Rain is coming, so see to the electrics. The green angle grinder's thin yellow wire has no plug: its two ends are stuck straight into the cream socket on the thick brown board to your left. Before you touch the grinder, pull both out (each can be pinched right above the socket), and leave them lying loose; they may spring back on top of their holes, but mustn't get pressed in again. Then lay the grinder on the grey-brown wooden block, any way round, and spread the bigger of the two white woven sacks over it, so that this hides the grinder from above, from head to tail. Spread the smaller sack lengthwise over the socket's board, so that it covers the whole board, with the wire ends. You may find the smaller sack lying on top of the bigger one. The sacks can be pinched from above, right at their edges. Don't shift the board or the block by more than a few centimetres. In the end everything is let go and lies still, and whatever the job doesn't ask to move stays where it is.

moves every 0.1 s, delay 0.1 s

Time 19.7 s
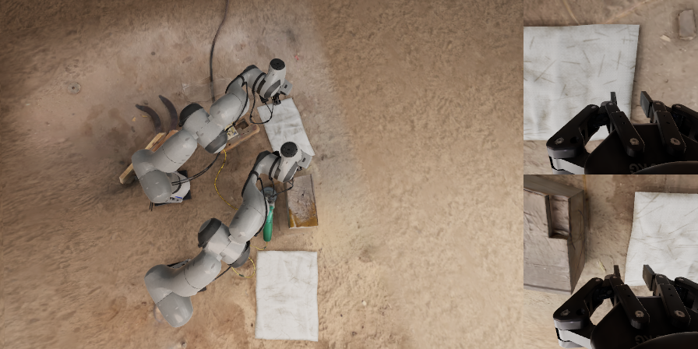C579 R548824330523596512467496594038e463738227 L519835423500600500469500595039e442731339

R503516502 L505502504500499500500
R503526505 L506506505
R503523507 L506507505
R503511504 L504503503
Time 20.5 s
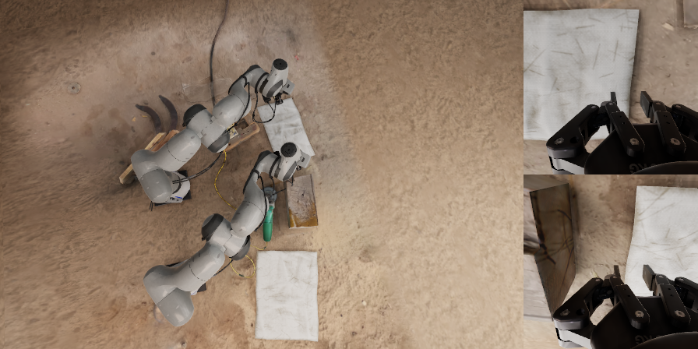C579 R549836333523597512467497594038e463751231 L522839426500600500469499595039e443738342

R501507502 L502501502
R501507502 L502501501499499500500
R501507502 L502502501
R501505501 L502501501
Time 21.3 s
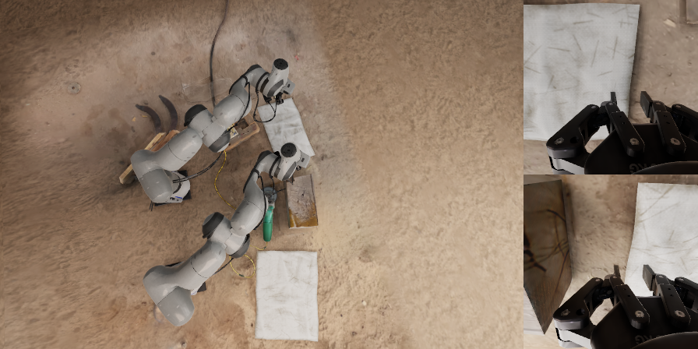C579 R550840334524596512467497594038e462756233 L523840427500600500468500595039e443742343

hold
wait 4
R499503501 L500502501
R499506502 L501505501
R500505502 L501506501
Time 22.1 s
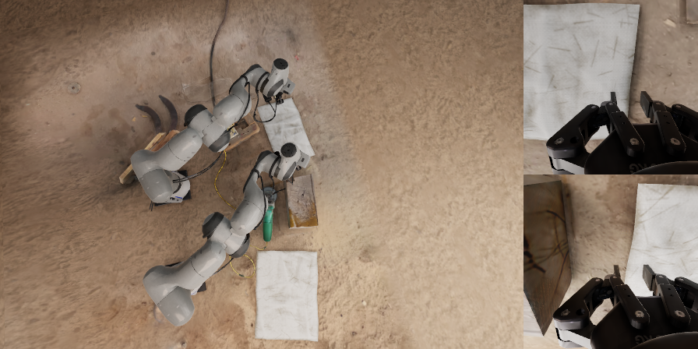C579 R550840334523597512467497594038e462757233 L523840427500600499468500595039e443742343

R500505501 L501506501
R500500500 L500500500
R500500500 L500500500
hold
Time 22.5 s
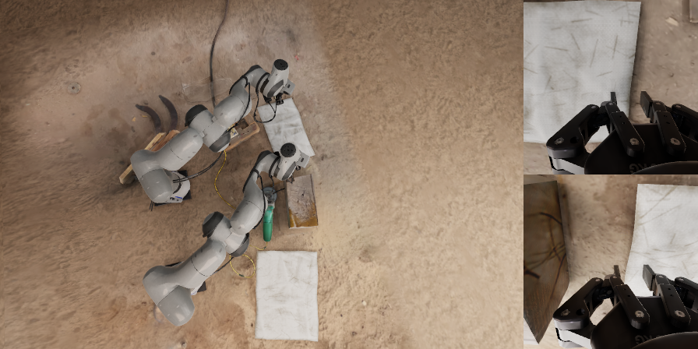C579 R550842334524597512467497594038e462759233 L523842427500600499468500595039e443743344

hold
hold
hold
hold
hold
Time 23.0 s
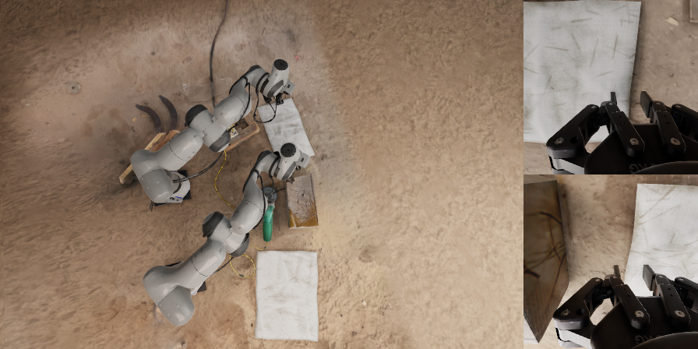C579 R550842335524596512467497594038e461759233 L523842427500600499468500595039e443743344

hold
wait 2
R500503501 L500503501
R500506502 L501506502
R500505502 L501505502
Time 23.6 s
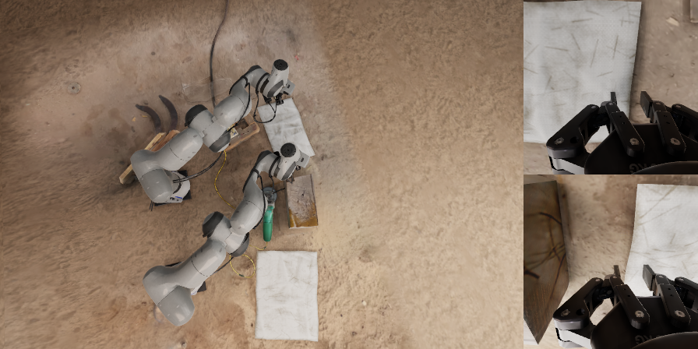C579 R549842335523597512467497594038e461760233 L523842427500600499468500595039e443743344

R500504501500501500500 L502505503
R500504501 L502505502500501500500
R500504501 L501505502
R500506501e499504500 L501506501
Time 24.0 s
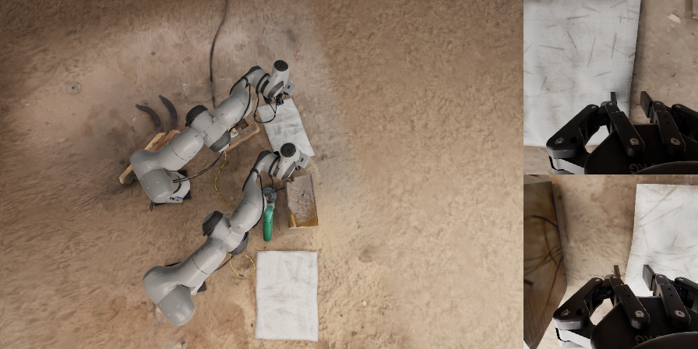C579 R549845335523597511468497595038e460764234 L523844427500600500469500595039e443746344

R500505500e500501499 L501505501
R500505500 L500505501
R500507500e501504499 L500506501
R500500500 L500500500
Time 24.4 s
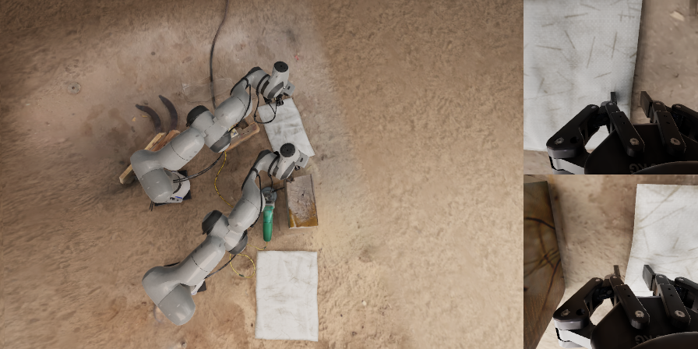C579 R549846335523597511468497595038e459766235 L523846428499600500469500595039e443747345

R500500500
hold
hold
R500502500
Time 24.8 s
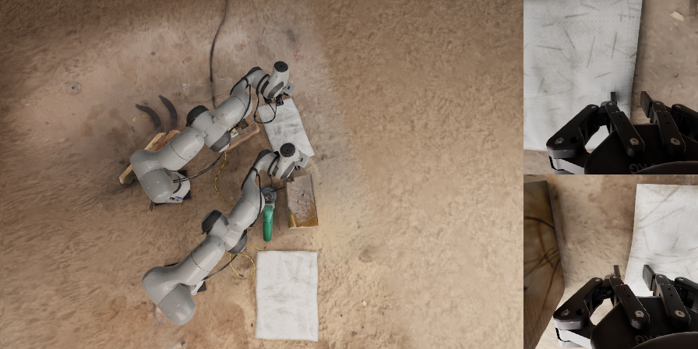C579 R549846335524597511468497595038e459766235 L523846428500600500469500595039e443747345

R500502500500500500462 L500502500500500500461
R500502500500500500462 L500502500500500500461
R500501499500500500464 L500502500500500500464
R501502496499500500473 L498503503501500500475
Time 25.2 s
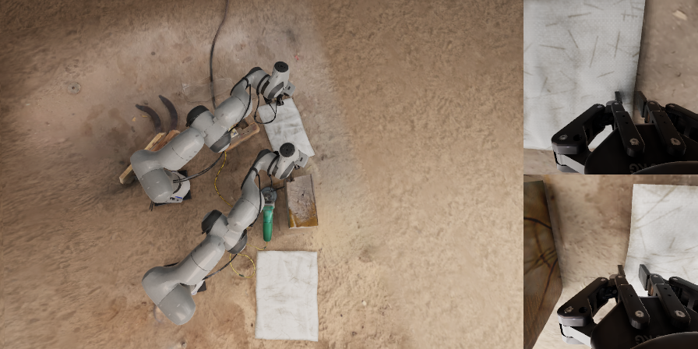C579 R549845336524596512468496595022e459766235 L524846427500600499469500595021e443747345

R501503496499500500483 L499504500500500500484
R500504500500500500491 L500503497499500500492
R500502500500500500491 L500502497499500501492
R500501500500500500491 L500501497499500501492
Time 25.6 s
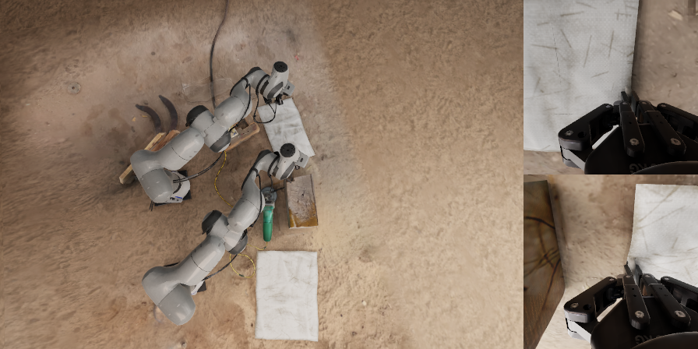C579 R549846335524597511468497595009e459766235 L523846428500600500469500595009e443747345

L500501497
L500501497
L500501497
L500501497
R498492500 L501488497
R497483500500501500491 L501474496
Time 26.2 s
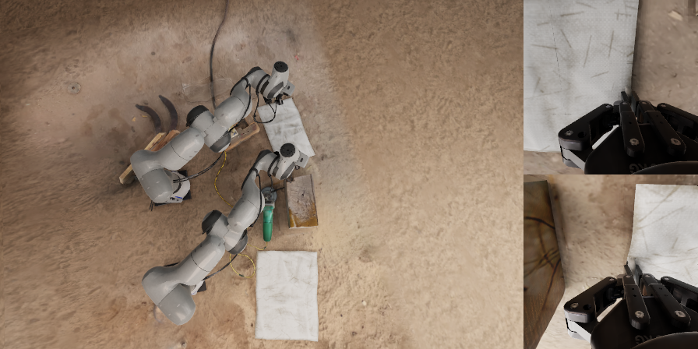C579 R549846335524597511468497595009e459765235 L523846428499600500469500595009e443746345

R494476501e502467498 L501461496499502500492
R492474501499502501491 L499459498
R486476501499504501491 L498459501500504500492
R482474501499506501491 L498456503501506500492
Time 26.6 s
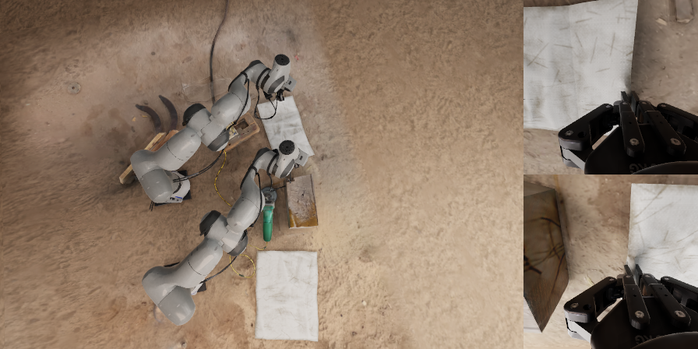C579 R547837336523597511470497595009e460754235 L524831427500600500471500596009e442739344

R475476502499507501491 L498456504501507501492
R473480501498508501491 L497461504501508501492
R472484502498508501491 L498466505501508501492
R483488501499505500491 L498478503500505500492
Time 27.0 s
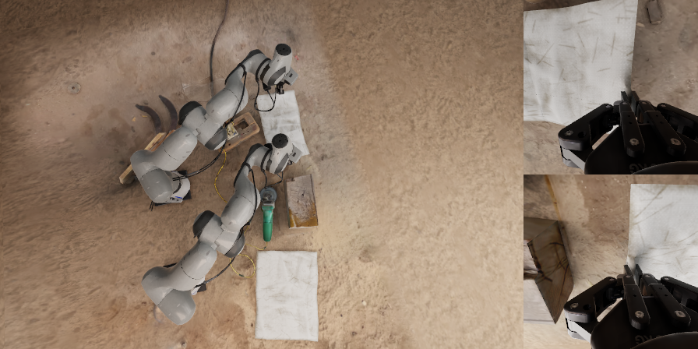C579 R536828337522597507481497598009e457741235 L524814429499600501482498598009e440733343

R480490501499506501491 L497478501500506500492
R474493501499508501491 L498477502501508500492
R464489504498510501491 L497469502501510500492
R477489501498506500491 L497478501500506501492
